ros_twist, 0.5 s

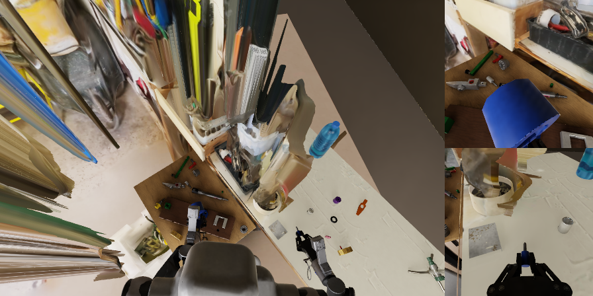R 255 -329 21, 81 29 -50, 34 -94 0, 13. L 322 127 -1, 77 -3 -64, -4 -100 0, 19. Camera 37 12 1202, 47 2 -88, 5 -100 1

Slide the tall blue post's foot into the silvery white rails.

right_twist: {linear: {x: 0.002, y: 0.012, z: 0.045}, angular: {x: -0.06, y: -0.06, z: 0.09}}
right_gripper: {position: 0.000}
left_twist: {linear: {x: -0.004, y: -0.004, z: 0.019}, angular: {x: 0.00, y: 0.00, z: -0.16}}
left_gripper: {position: 0.000}
